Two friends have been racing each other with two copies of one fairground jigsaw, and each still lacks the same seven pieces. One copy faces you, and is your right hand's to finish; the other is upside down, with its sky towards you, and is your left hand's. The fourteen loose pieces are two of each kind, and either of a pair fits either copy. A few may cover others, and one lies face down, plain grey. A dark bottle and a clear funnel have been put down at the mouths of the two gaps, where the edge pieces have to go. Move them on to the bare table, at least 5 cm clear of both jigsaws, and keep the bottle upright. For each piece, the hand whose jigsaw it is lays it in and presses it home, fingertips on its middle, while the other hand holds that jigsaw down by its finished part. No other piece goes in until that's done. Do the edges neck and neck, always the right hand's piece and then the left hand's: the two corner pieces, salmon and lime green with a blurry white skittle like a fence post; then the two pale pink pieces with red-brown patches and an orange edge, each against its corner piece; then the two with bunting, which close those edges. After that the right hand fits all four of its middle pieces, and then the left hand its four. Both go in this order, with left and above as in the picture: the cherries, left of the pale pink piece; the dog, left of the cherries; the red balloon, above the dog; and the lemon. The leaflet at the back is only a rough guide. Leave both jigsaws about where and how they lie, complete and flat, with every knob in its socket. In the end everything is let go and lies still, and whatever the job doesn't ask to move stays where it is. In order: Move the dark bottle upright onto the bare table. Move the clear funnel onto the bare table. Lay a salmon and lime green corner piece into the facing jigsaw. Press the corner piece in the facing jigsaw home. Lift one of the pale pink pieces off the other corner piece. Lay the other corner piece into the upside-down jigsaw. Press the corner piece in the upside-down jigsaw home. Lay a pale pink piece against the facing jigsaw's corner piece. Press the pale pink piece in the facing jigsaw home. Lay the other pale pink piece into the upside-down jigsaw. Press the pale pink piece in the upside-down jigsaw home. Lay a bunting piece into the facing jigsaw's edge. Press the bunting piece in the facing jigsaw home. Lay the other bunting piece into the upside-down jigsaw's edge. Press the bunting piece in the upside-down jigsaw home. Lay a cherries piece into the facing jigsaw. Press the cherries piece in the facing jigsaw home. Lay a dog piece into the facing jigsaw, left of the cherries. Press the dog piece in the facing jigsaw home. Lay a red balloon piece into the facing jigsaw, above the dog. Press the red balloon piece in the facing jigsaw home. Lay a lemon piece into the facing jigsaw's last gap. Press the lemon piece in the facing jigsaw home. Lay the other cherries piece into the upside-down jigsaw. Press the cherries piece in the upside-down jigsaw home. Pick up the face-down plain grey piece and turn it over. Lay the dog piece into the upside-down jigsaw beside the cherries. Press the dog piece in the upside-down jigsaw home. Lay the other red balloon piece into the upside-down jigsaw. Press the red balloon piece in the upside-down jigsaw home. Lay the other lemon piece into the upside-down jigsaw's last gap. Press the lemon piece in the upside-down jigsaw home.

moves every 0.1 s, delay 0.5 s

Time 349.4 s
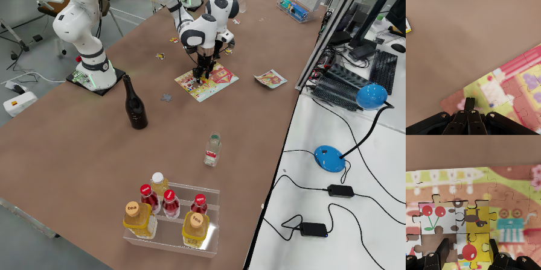C556 R514719492499600499576501564060e433570475 L531719532501600501520501402000e507603639

R504491498501500500460 L498514505
R507489496500500500460 L498514505
R506491497500500500460 L498514505
R504493499501500500460 L498514505
R501496500501500500460 L498514505
R499499500501500500466 L498514505
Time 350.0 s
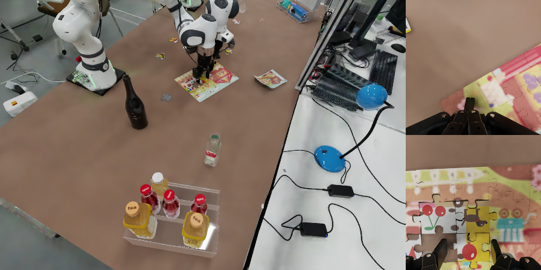C556 R514719491499600499576501565064e433570474 L531719532501600501520501402000e507603639

R499500501501500500476 L498514505
R499501501501500500485 L498514505
R499502501501500500494 L498514505
R499503501 L498514505
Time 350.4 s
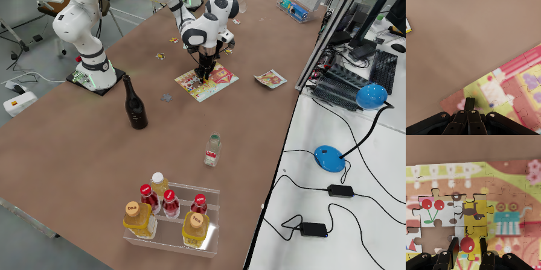C556 R516717490499600499576501565029e433570474 L531719532501600501520501402000e507603639

R499503501 L498514505
R499504501 L498514505
R499504501 L498514505
R500504501 L498514505
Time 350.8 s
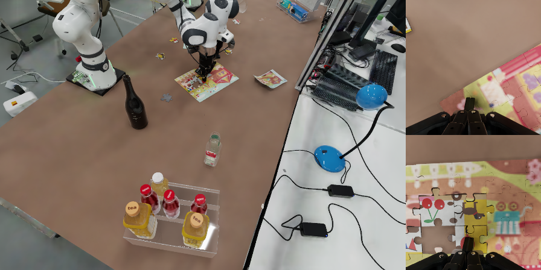C556 R516717490499600499576501565000e433570474 L531719532501600501520501402000e507603639

R500504501 L498514505
R500504501 L498514505
R500504501 L498514505
R500504501 L498514505
R500505500 L498514505
